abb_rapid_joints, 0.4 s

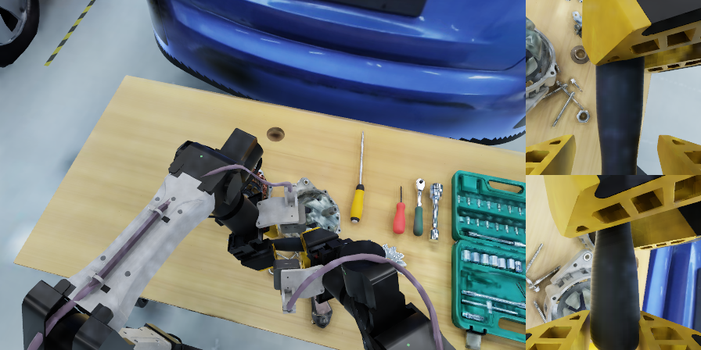R joints 42 62 44 -16 -4 -76, 249 11 212, 56 61 -56, 58 20 79, 25. L joints -14 87 76 -77 37 56, 235 70 205, -11 -58 -81, -93 -23 29, 52. Camera 47 37 824, 46 12 -88, 26 -97 0
T_ROB_R: MoveAbsJ [41.9,62.2,44.0,-16.3,-4.2,-76.3], vmax, fine, tool0;
T_ROB_R: g_MoveTo 25.0;
T_ROB_L: MoveAbsJ [-14.4,86.8,76.4,-77.2,36.6,56.0], vmax, fine, tool0;
T_ROB_L: g_MoveTo 52.5;

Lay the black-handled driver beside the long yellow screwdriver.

T_ROB_R: MoveAbsJ [40.7,60.6,42.8,-17.2,-5.3,-77.0], vmax, fine, tool0;
T_ROB_R: g_MoveTo 0.0;
T_ROB_L: MoveAbsJ [-11.1,87.9,82.3,-84.2,36.6,60.7], vmax, fine, tool0;
T_ROB_L: g_MoveTo 52.6;
